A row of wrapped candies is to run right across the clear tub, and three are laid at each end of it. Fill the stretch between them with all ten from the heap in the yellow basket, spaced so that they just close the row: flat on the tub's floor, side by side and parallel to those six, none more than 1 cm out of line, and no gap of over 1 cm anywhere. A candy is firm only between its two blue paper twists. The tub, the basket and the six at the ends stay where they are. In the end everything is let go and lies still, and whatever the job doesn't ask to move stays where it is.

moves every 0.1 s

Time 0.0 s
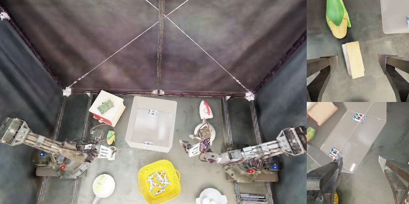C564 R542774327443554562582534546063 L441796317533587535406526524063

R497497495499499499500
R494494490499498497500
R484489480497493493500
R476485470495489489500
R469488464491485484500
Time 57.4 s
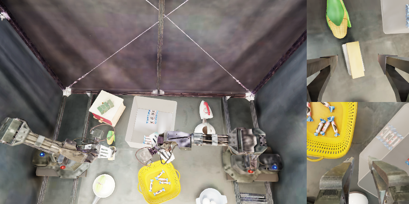C564 R508777303487599493443498582024 L441796317533587536406526524063

R512547442501482496500
R510557454501486497500
R507561472501492497500
R505558484501496498500
R504545493
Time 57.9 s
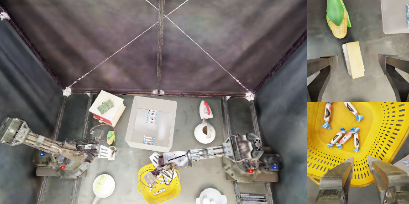C564 R510797288489599492432498573024 L441796317533587536406526524063

R503534497
R504522496
R504513496
R504509496
R504508496
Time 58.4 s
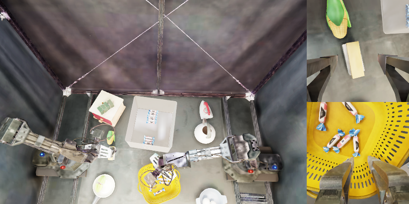C564 R510802288489599493432498573024 L441796317533587536406526524063

R504508496
R504507496
R503506496
R501504498
hold
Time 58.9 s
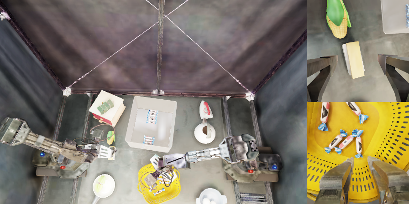C564 R511804287491599493431499572024 L441796317533587536406526524063

hold
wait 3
R500505500
R500510499
R500516499
R499521498499499499500
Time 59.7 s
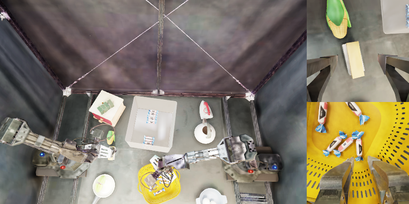C564 R511808287491599492431499572024 L441796317533587536406526524063

R500519498
R500516499
R499511499
R499508500
R500504500
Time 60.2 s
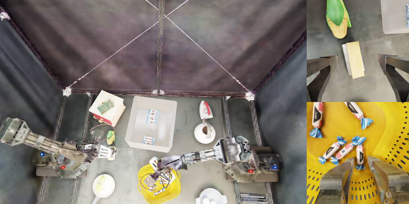C564 R510813287492599492430500572024 L441796317533587536406526524063

R501502500
hold
hold
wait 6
R500500499500500500482
R500500500501500500482
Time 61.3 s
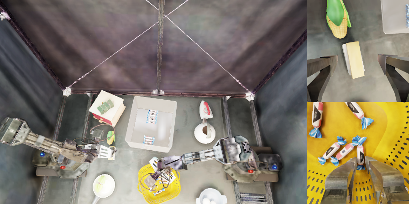C564 R510814287492599492430500572014 L441796317533587536406526524063

R499499500501500501492
R500500500
hold
hold
R499495500
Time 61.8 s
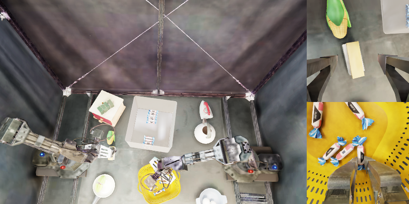C564 R510814287491599492430499571010 L441796317533587536406526524063

R497491500500500502491
R495483500499500504491
R491474499499500507491
R493460500499500506491
R495452501499500503491
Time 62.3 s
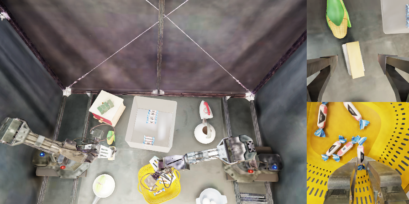C564 R510807286488599492430498571010 L441796317533587536406526524063

R495438507499503503491
R492428514499507504491
R489426530499513505491
R488430546499518504491
R487440560499522504491
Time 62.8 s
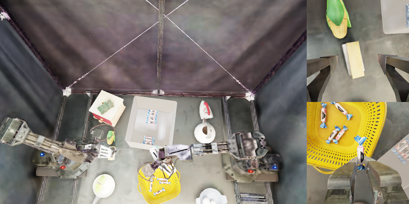C564 R508781295486599492441498581010 L441796317533587536406526524063

R487448568498525505491
R487461574498527506491
R487470577498528506491
R487483578498528506491
R487497577498527504491
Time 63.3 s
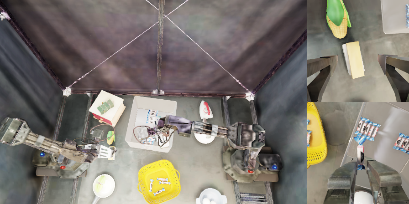C564 R504769327478597497479498598010 L441796317533587536406526524063

R487517574498526503491
R487528571499524504491
R488544559499521504491
R490554548499518504491
R493561533499511503491
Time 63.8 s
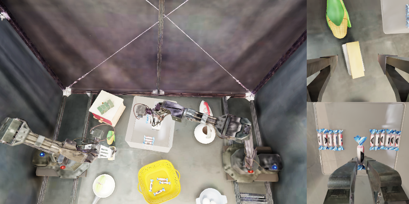C564 R500784351474597503510500600010 L441796317533587536406526524063

R496566522500506501491
R498557515500503501491
R499548510
R500534508
R500524508
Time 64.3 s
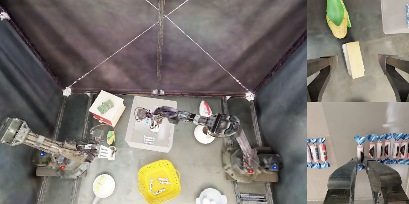C564 R499808356474596504515500599010 L441796317533587536406526524063

R501512507
R501505506
R501501506
R501501506
R501501506
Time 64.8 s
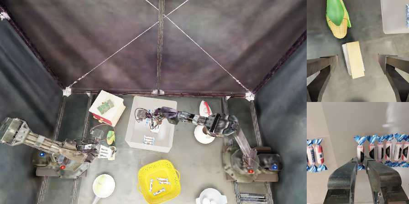C564 R499811357474596504515500599010 L441796317533587536406526524063

R501500504
R499498502
R499499501
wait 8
R500499501500500500514
R500500500500500500509
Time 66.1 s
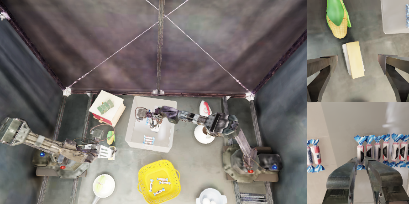C564 R499811358473596504515500599015 L441796317533587536406526524063

R499499500500500500506
hold
hold
hold
R500496500
R498492499501500501500
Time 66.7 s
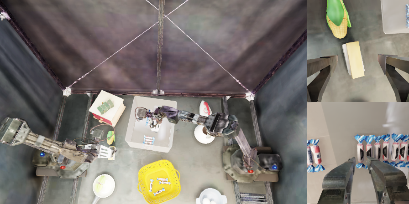C564 R499811358474596504515500599019 L441796317533587536406526524063

R496484500501500503500
R494474502502500505500
R495458500502500505500
R496445498502500504500
R497430493502498503500
